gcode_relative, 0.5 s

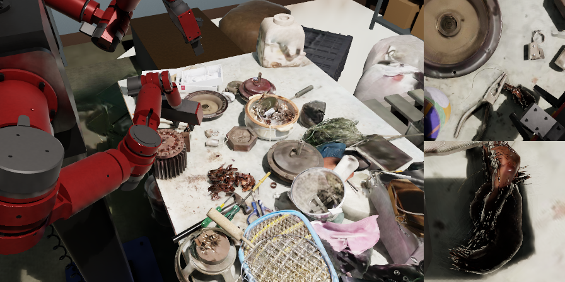R 414 77 69, 25 31 -92, 76 -65 -1, 47. L 483 135 338, 34 0 -94, -1 -100 0, 78. Camera 131 -800 849, 30 67 -68, 91 -41 0

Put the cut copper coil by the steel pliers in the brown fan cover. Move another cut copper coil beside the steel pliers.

T1 G91 G1 X35.5 Y-73.7 Z65.2 A0.7 B0.6 C-16.1 S46.2
T2 G91 G1 X-2.5 Y-1.8 Z-13.3 A-0.4 B1.2 C2.7 S46.8
